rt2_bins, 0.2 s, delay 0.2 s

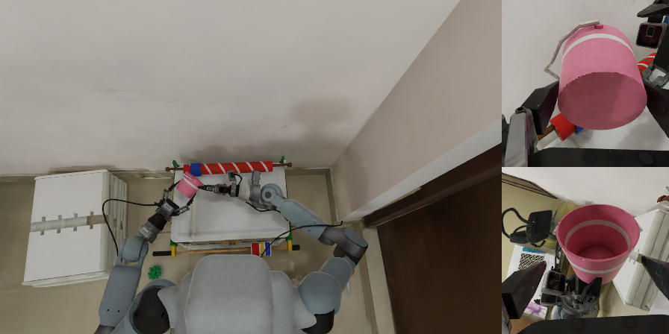R 412 166 489, 7 99 10, 34 7 -94, 100. L 408 213 485, 81 -58 -3, -57 -78 -25, 79. Camera 65 -25 1568, 37 -1 -93, 0 -100 2

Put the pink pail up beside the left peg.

0 129 133 128 128 128 128 1 128 128 128 128 128 128 157
